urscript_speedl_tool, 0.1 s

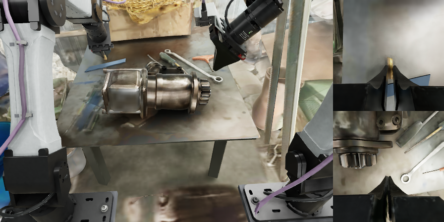R 126 325 520, -64 76 14, 3 -15 99, 0. L -238 403 738, -11 72 68, 99 0 16, 8. Camera 428, -2 69 73, 100 2 0

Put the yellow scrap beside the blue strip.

speedl(in_tool([0.000, 0.000, 0.000, 0.00, 0.00, 0.00]), a=5) # right
rq_move(255) # right
speedl(in_tool([-0.021, 0.000, 0.021, 0.00, 0.00, 0.00]), a=5) # left
rq_move(255) # left
